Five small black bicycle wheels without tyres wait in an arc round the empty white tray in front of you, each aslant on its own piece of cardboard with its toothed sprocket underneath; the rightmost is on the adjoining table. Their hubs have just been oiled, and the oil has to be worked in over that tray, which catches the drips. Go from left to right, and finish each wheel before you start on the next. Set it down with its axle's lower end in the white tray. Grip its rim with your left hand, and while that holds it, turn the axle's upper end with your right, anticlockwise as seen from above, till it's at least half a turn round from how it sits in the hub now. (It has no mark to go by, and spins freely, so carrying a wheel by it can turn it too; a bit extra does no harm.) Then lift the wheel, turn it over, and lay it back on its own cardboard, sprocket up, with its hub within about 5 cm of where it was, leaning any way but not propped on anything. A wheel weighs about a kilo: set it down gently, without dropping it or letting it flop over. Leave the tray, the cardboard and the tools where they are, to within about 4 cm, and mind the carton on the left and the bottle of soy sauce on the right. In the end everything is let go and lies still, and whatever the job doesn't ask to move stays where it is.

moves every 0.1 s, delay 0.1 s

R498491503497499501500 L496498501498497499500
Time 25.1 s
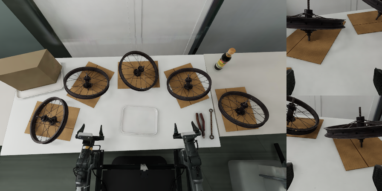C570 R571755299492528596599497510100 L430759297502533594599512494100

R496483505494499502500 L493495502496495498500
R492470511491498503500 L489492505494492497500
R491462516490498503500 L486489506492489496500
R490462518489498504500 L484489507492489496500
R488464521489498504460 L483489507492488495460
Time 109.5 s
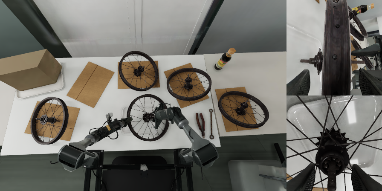C570 R525766311457590510473498404045 L487764308580532551542410490061

R501502501501500500460 L503502501501501502460
R500501500500500500472 L501502499501502502460
R500500500500500500492 L501503499501501502470
R500500500500500500492 L501503499501501502470
R500500500500500500492 L501503498501502502470
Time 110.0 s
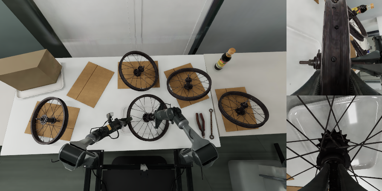C570 R525767311457590511473499404009 L488764309580532551542410490031

R500500500505490498492 L501502499
R500500500510479496492 L500502499
R500500500519461493492 L500502499
R500500500525448491492 L500503499
R500500500529440490492 L501502499
R500500500531438490492 L500502499
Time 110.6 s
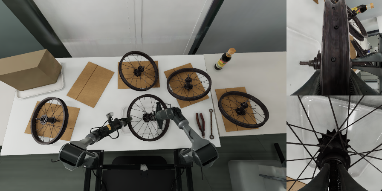C570 R525767312457590511516519403009 L488764309580532551543410488031

R500500500531437489492 L500502499
R500500500531437489492 L500502499
R500500500531438489492 L500502499
R500500500531437489492 L500502498
R500500500531437489492 L500502499
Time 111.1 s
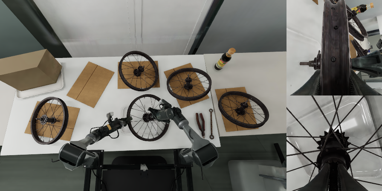C570 R525767312458590512583544466009 L488764310580532551543411488031

R500500500531437489492 L500502499
R500500500531437490492 L500502499
R500500500531437490492 L500502499
R500500500532437490492 L500502499
R500500500531437490492 L500502498
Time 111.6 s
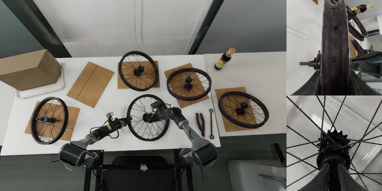C570 R524766312458590512575527560009 L488764310580532551543411488031

R500500500531438490492 L500502499
R499500500531438490492 L500502499
R499500500531438490492 L500502499
R499500500531438490492 L500502499
R499500500526448491492 L500502499
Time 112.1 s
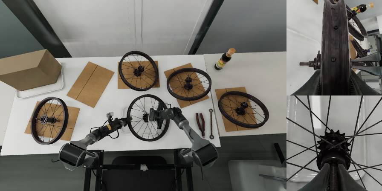C570 R524766311457589512499486599009 L489764310580532551543411488031

R499500501521458493492
R499500501513475496492
R499500501507487498492
R499500501502495499492
hold
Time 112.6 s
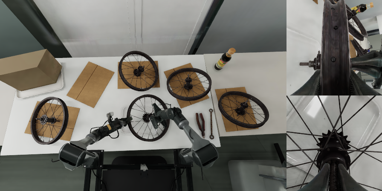C570 R524767310456589512455467583009 L489764309580532551543411488031

hold
hold
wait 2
L500501499499499500532
L500501499499499500532
L500501499500500500526
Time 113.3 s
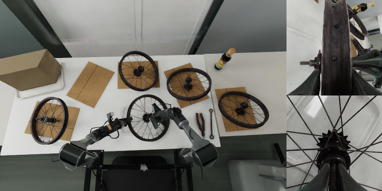C570 R524767310456589512454467582009 L489765309580534550545411489046

L499493503502499498506
L499491504502499497500
L500491503502499497500
L500491503502499497500
L492489498502500497500
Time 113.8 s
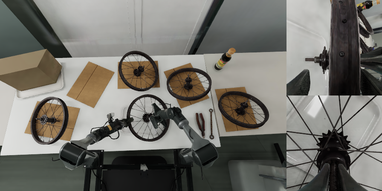C570 R524767311456589512454467582009 L489767308579536549546412490062

L483487493
L475486491501497499500
L472485492501495501500
L478483509503489501482
L483484524503483502482
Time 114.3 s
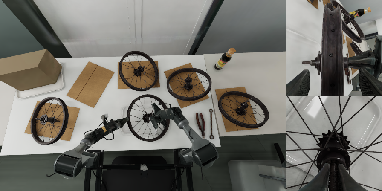C570 R524767311456589512454467582009 L481759307578530555543411488057

L489489524502485502492
L491485531502483501500
L492481535502482501500
L493484529502485501500
R498494503502501502492 L492482530499484500500
